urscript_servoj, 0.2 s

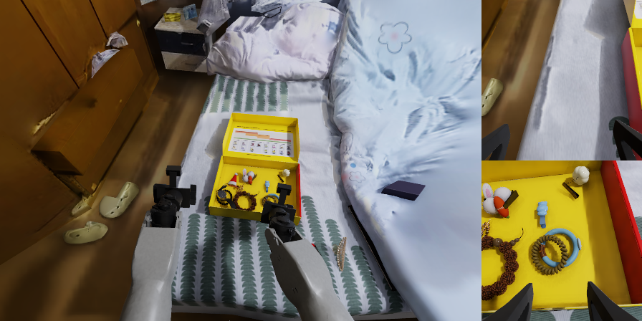R joints 8 1 20 95 -27 -33 -39, 535 -64 107, 70 -9 -71, -21 -97 -9, 46. L joints -6 7 0 -98 1 39 0, 596 277 156, 79 6 -61, -2 -99 -11, 89. Torso joints -452. Base. Camera 161 61 876, 60 -1 -80, -2 -100 -1
servoj([0.1355, 0.0193, 0.3515, 1.6612, -0.4693, -0.5755, -0.6811]) # right
rq_move(124) # right
servoj([-0.1067, 0.1308, 0.0025, -1.7062, 0.0095, 0.6826, 0.0071]) # left
rq_move(3) # left
set_torso([-0.452])
set_base([0.000, 0.000, 0.0000])

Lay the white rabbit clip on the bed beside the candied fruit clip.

servoj([0.1039, 0.0142, 0.3907, 1.6431, -0.5129, -0.5485, -0.7078]) # right
rq_move(110) # right
set_base([0.000, 0.000, -0.0002])
